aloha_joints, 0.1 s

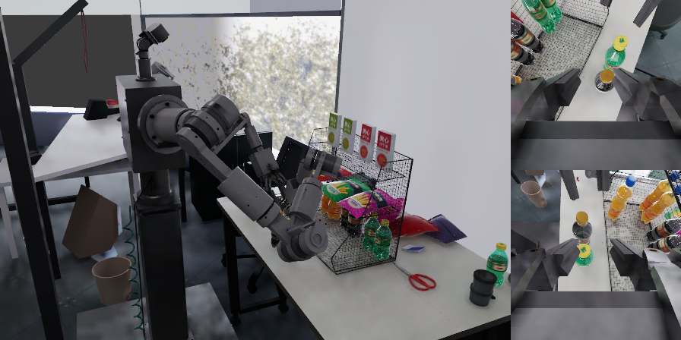R joints 124 -62 -100 -103 66 90 -41, 414 -170 204, 18 59 -79, 98 -8 17, 46. L joints 39 96 -37 -92 -31 84 -18, 412 -53 199, 23 -49 -84, -92 -38 -3, 47. Camera -236 -1394 862, 35 87 -34, 93 -38 0
[0.678, 1.678, -0.652, -1.610, -0.547, 1.475, -0.311, 0.64, 2.170, -1.074, -1.744, -1.795, 1.147, 1.570, -0.707, 0.62]

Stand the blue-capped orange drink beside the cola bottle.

[0.799, 1.663, -0.579, -1.725, -0.235, 1.495, -0.572, 0.65, 1.914, -1.000, -1.659, -1.770, 1.301, 1.196, -1.137, 0.64]
